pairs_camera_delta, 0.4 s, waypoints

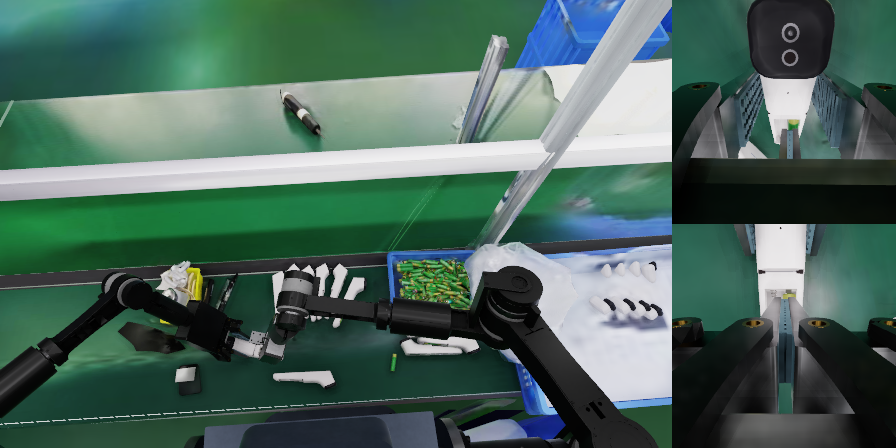R -177 320 1141, -27 40 88, 22 -86 46, 0. L -237 316 1156, 47 50 73, 21 -86 46, 34. Camera 1194, -1 -46 -89

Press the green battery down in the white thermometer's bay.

R: position x=+0 y=+2 z=+3 rotation rx=+0.2 ry=+0.2 rz=+0.1 | L: position x=+0 y=+0 z=+0 rotation rx=+0.1 ry=+0.0 rz=+0.4 grip=-12
